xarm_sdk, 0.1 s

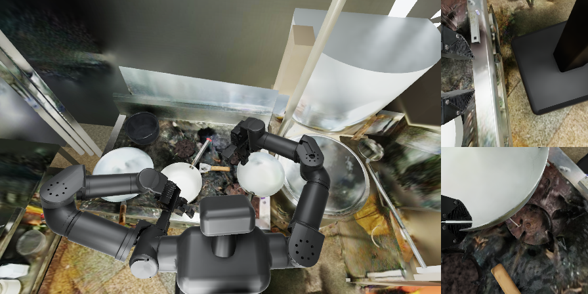R 478 -124 155, -16 -17 -97, 64 73 -24, 4. L 194 155 174, -7 -22 -97, 26 94 -23, 45. Camera -87 27 1232, 52 -3 -85, -1 -100 3
right.set_servo_cartesian([477.8, -124.2, 155.2, -166.4, -0.3, 138.7])
right.set_gripper_position(28)
left.set_servo_cartesian([193.8, 155.3, 174.1, -166.6, -0.3, 164.4])
left.set_gripper_position(354)

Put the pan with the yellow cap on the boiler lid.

right.set_servo_cartesian([476.5, -161.7, 158.6, -166.7, 0.2, 145.8])
right.set_gripper_position(3)
left.set_gripper_position(362)
